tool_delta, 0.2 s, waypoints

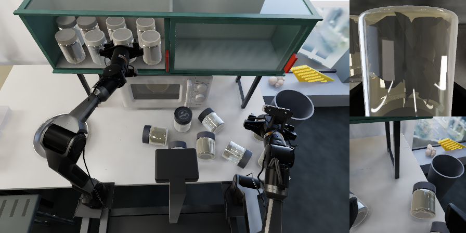R 343 621 385, 26 52 81, 95 1 -31, 98. L -190 544 695, -3 15 99, -100 2 -3, 79. Camera 918, 2 84 54, 100 -2 0

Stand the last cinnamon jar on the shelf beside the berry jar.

R500500500500500500501 L508504504498502501515
